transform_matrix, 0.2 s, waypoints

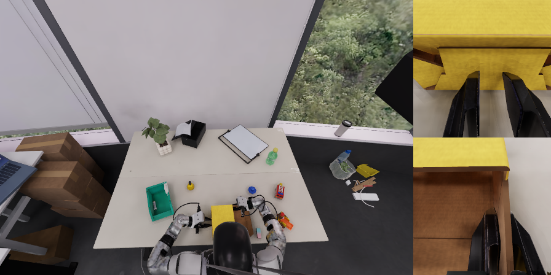R 284 -41 22, -7 92 -40, 100 8 0, 2. L 201 68 37, 8 -89 -46, -99 -11 2, 21. Camera -57 70 1039, 65 3 -76, 3 -100 -1
right matrix: -0.034 0.997 -0.070 0.284 0.396 0.078 0.915 -0.041 0.918 0.003 -0.397 0.022; gripper: 0.002
left matrix: 0.069 -0.994 0.083 0.201 -0.452 -0.106 -0.886 0.068 0.889 0.024 -0.457 0.037; gripper: 0.021

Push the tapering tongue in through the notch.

right matrix: -0.027 0.997 -0.074 0.283 0.399 0.079 0.914 -0.040 0.917 -0.005 -0.400 0.019; gripper: 0.000
left matrix: 0.050 -0.996 0.078 0.201 -0.439 -0.092 -0.894 0.055 0.897 0.010 -0.442 0.038; gripper: 0.020
